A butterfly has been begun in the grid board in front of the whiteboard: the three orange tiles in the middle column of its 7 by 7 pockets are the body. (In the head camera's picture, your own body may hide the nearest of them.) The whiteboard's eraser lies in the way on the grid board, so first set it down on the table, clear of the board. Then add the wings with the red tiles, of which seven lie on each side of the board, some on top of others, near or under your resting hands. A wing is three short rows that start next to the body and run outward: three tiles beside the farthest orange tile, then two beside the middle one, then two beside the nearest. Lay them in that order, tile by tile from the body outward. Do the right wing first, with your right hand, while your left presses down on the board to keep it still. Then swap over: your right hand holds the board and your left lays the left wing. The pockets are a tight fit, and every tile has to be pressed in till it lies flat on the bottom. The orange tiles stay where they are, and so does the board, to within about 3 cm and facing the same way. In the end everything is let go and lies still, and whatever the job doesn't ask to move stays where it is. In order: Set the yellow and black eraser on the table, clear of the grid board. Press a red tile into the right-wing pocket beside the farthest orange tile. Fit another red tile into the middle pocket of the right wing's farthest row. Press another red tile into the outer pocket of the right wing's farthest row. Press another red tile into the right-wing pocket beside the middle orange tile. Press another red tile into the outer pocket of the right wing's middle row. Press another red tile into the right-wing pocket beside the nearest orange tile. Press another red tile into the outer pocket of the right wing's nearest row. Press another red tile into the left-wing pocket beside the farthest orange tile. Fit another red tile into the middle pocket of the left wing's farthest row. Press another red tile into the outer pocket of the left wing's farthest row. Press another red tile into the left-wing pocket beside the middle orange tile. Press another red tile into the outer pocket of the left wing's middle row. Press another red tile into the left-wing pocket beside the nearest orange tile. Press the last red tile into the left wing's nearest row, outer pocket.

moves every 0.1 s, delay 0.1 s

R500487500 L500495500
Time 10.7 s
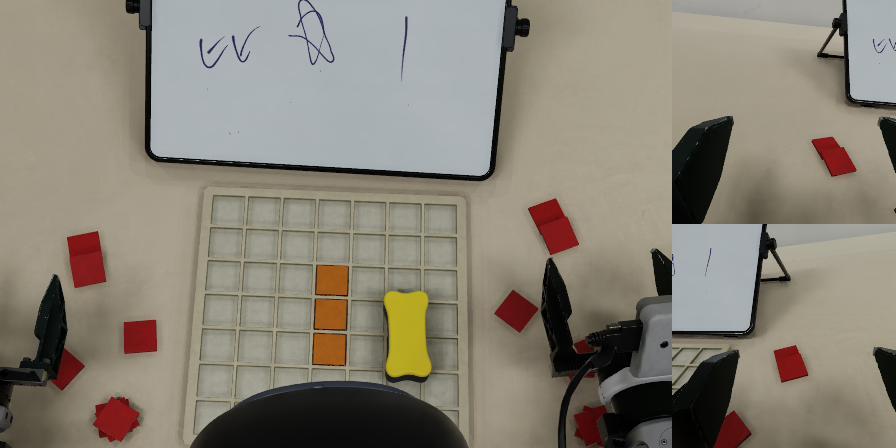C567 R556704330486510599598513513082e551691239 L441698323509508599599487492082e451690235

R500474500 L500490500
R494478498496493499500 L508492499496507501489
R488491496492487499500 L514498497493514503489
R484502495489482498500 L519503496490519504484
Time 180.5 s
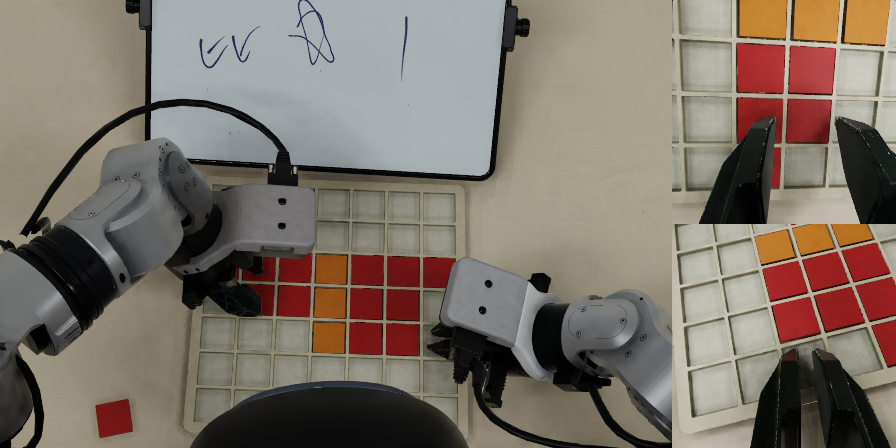C567 R522716317431569520528500596009e575667269 L488714324537592489502488401034e448659292

R500503497 L499496498
R500503497 L499491499
R501503497 L500492499
R501503497 L502495500
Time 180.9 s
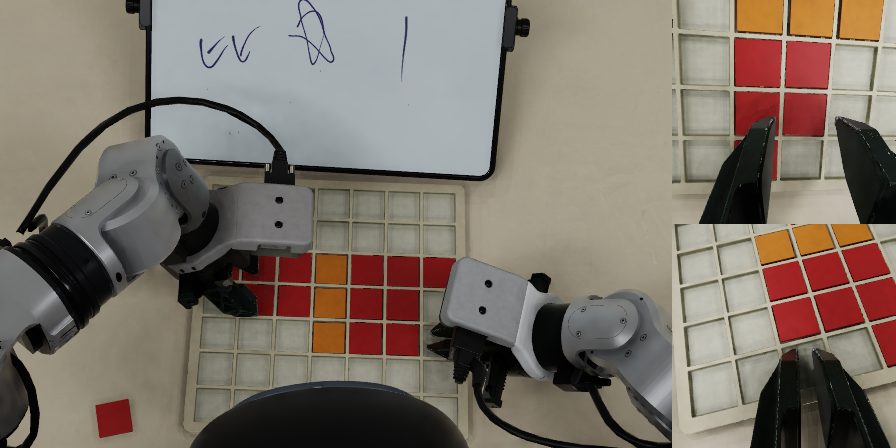C567 R522716317431569520528500596009e575667269 L487712324536593489502488401034e448659292

R500503497 L502498499
R500503497 L502498500
R501503497 L502499500
R501503497
R500503497
R500503497
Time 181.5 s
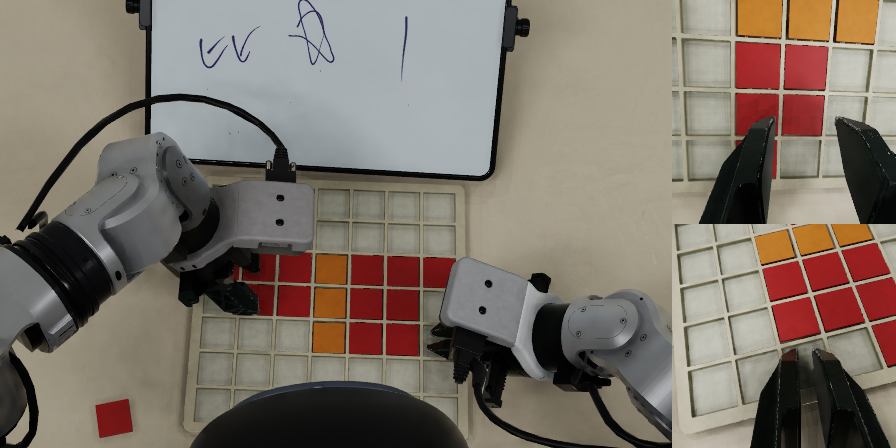C567 R522716317431569520528500596009e575667269 L488712324537592489502488401034e448659293

R501503497
R501503497
R500503497
R500503497 L502505499500500500475
R501503497 L504509498500500500475
R501503497 L503511499501500500488
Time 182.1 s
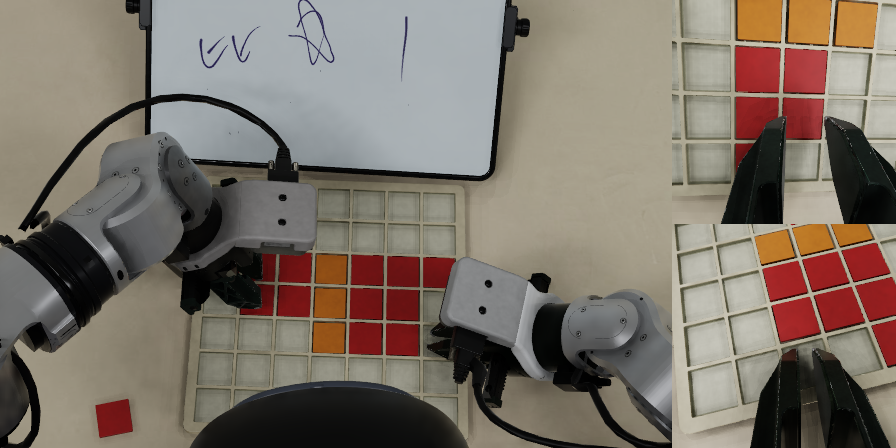C567 R522716317431569520528500596009e575667269 L489713323538592489501487401009e448659293

R500503497 L500511499
R501503497 L499508500
R501503497 L498507500
R500503497 L497506500
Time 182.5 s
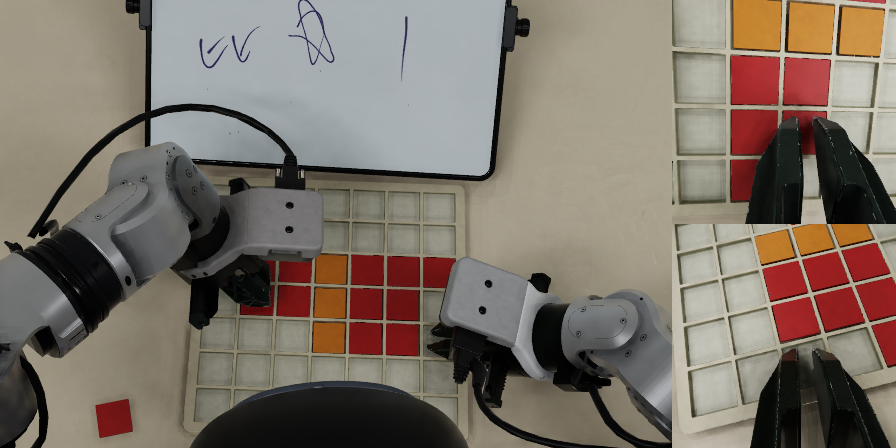C567 R522716317431569520528500596009e575667269 L490715323538592489502488401008e449660292

R501503497 L497505499
R501503497 L497499499
R500503497 L497493499
R500503497 L491490494500499500500
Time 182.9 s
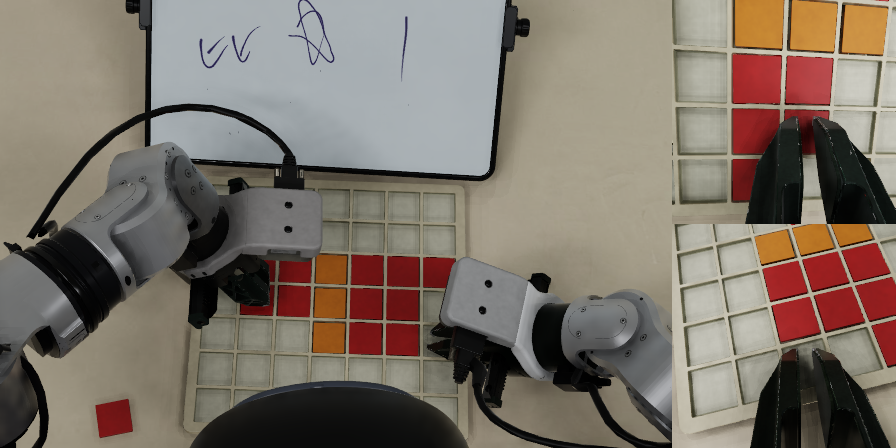C567 R522716317431569520528500596009e575667269 L488713324538592490502488401008e446660291

R500503497 L486488488501498498500
R501503497 L479491480502496495514
R501503497 L476495475503495494514
R500503497 L480496478503496494507
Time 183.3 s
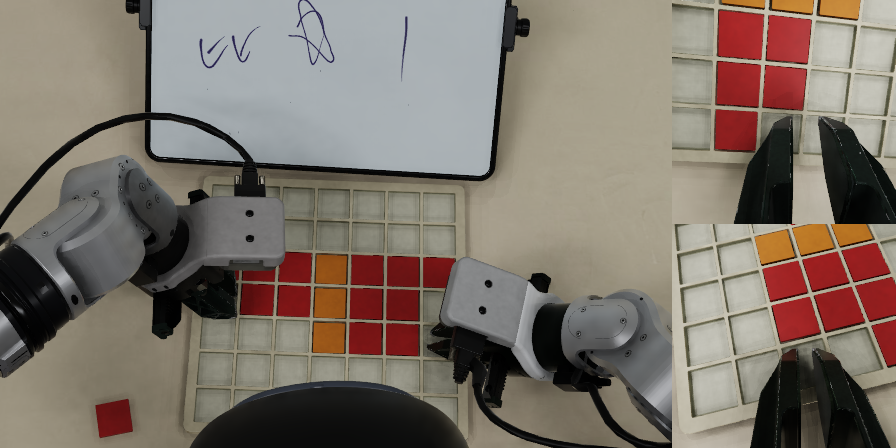C567 R522716317431569520528500596009e575667269 L479711317541591495509490401021e437658284

R500503497 L481497478504496493513
R501503497 L478498477505495492512
R501503497 L479498479505496493507
R500503497 L484497482505498493513
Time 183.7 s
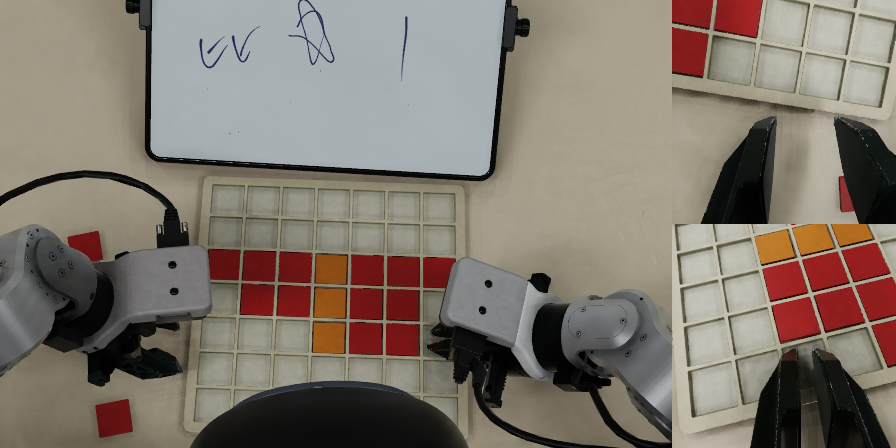C567 R522716317431569520528500596009e575667269 L470711309547588502515494401036e427657273

R500503497 L484500483504498494512
R500503497 L484501484504497494506
R500503497 L488500487504498495500
R501503497 L493500491503499496500
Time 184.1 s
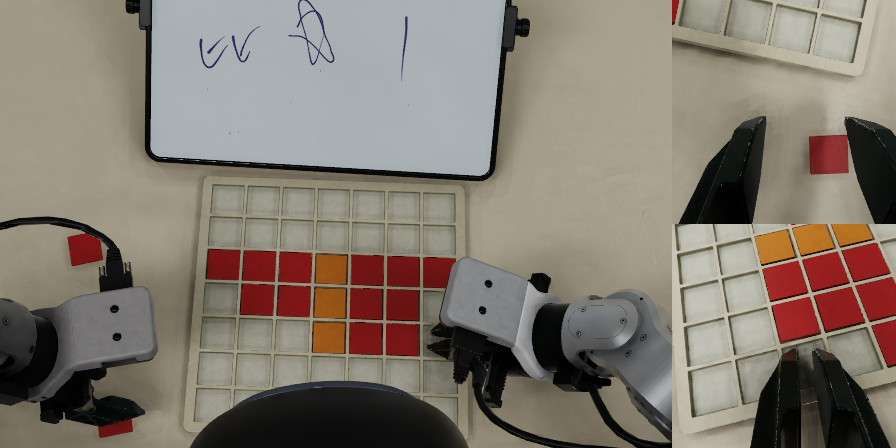C567 R522716317431569520528500596009e575667269 L464711304552585508519498402044e422654265

R500503497 L495502493502499497500
R500503497 L495504493
R501503497 L493505492500498499500
R501503497 L492506493500498499500
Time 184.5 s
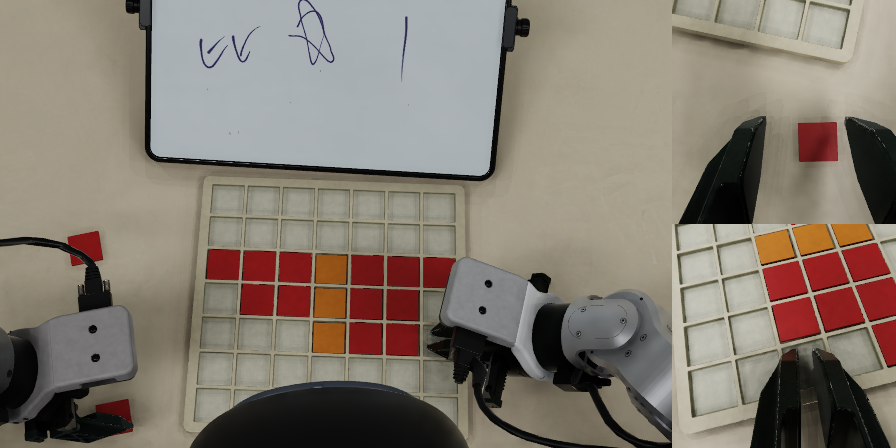C567 R522716317431569520528500596009e575667269 L463712302554584510519499402044e421653262

R500503497 L492506493500498499500
R500503497 L492506494501498499500
R501503497 L492506494
R501503497 L494504495
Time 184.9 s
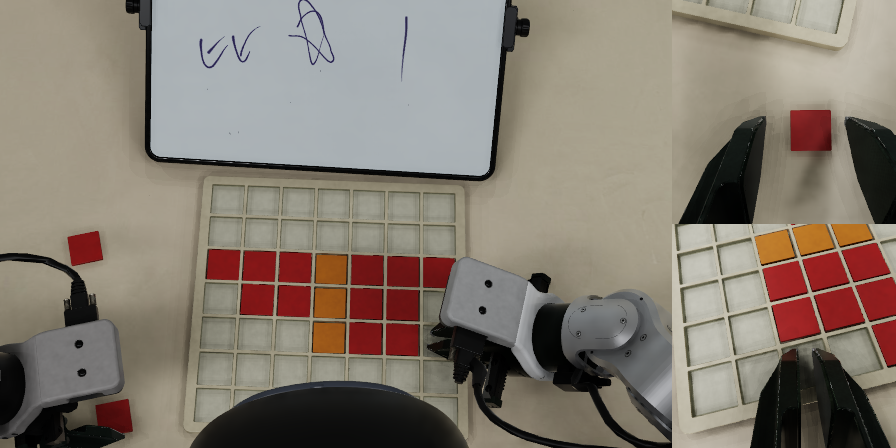C567 R522716317431569520528500596009e575667269 L461714301555583512521500402044e421652260

R500503497 L495503496
R501503497 L496503496
R501503497 L496503496
R500503497 L496503497
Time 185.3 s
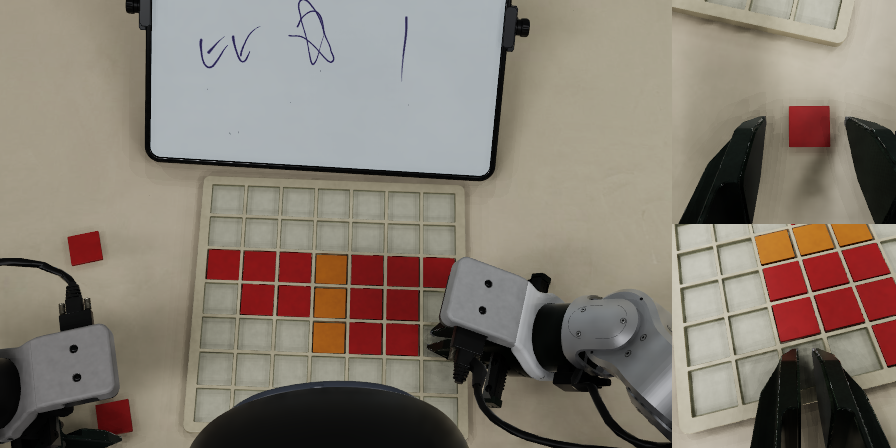C567 R522716317431569520528500596009e575667269 L461714301555583512521500402044e421652259

R500503497 L496503496
R501503497 L497502498
R501503497 L499502499
R500503497 L499501500
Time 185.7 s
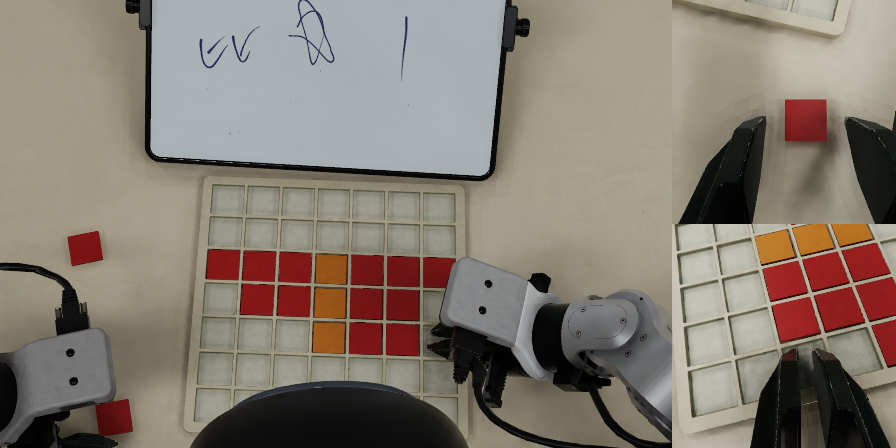C567 R522716317431569520528500596009e575667269 L460714300554583512522500402044e421652259

R500503497
R501503497 L500505499500500499494
R501503497 L500509498500500499494
R500503497 L500508499500500500493
R500503497 L500505499
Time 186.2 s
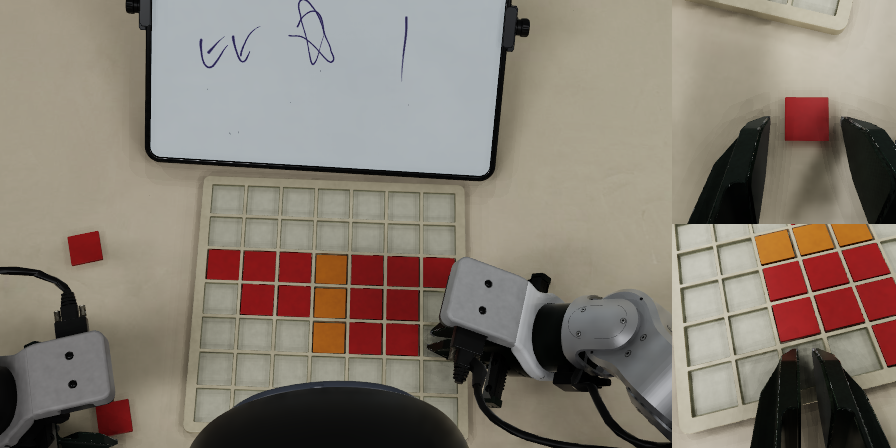C567 R522716317431569520528500596009e575667269 L460716300555583512522500402038e421653259

R501503497 L500502499499500500495
R500503497
R501503497
R501503497
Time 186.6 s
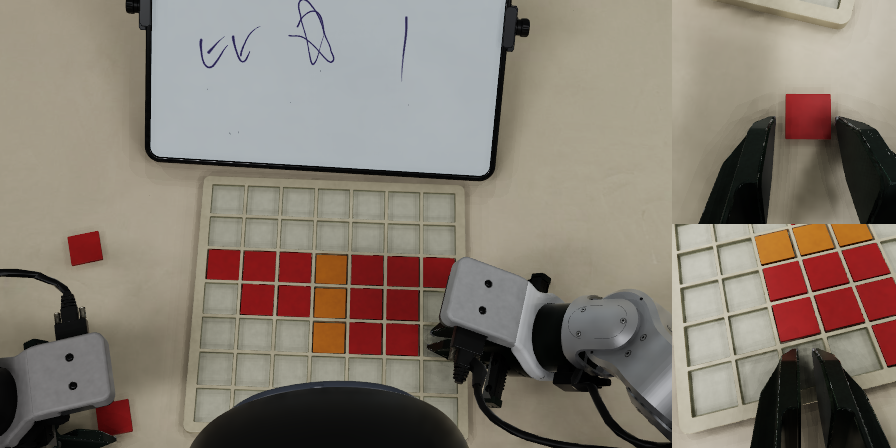C567 R522716317431569520528500596009e575667269 L460716300555583512522500402033e421654259

R500503497
R500503497
R501503497 L501500500500500500479
R501503497 L500500500500500500479
R500503497 L500500500500500500489
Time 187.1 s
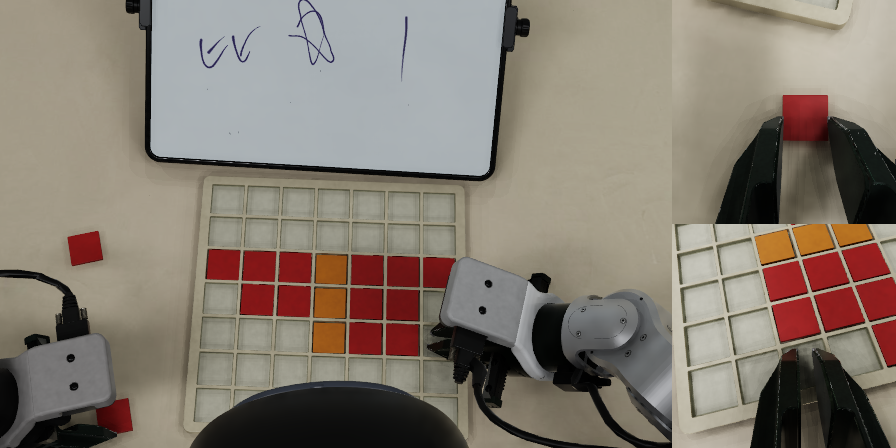C567 R522716317431569520528500596009e575667269 L460717300555583512522500402024e421653259

R500503497 L500500500500500500489
R501503497 L500500500500500500489
R500503497 L500497500
R500503497 L500493500
R501503497 L509487503499502501490
R501503497 L519482507498503502490
R500503497 L530486511497505504490
